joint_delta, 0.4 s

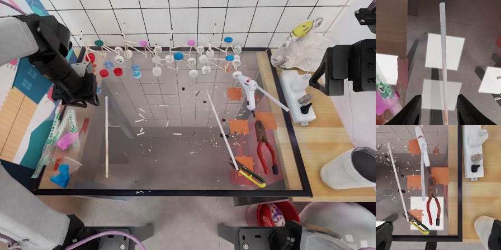R joints -12 74 90 -79 -5 -12, 272 -274 312, 45 0 -89, 1 -100 0, 90. L joints 9 111 84 -61 3 0, 365 282 94, 4 -4 -100, 15 -99 5, 33. Camera 60 -5 564, 45 -1 -89, 0 -100 1

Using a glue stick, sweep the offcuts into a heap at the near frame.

L492630593503497469499
